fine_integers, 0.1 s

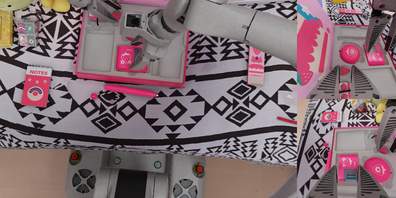R 439 24 84, -7 38 -92, 100 3 -7, 64. L 561 94 81, -11 -54 -83, -99 6 9, 36. Base. Camera 130 -47 1084, 18 2 -98, 10 -100 0
43943,2409,8394,-19618,-19988,-3142,6438,56095,9371,8122,18271,-18848,4477,3617,0,0,0

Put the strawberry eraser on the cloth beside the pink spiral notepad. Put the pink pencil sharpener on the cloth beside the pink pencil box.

44011,2446,7737,-19640,-19943,-3149,6526,56206,9288,7560,18271,-18834,4493,3748,-13,-11,1
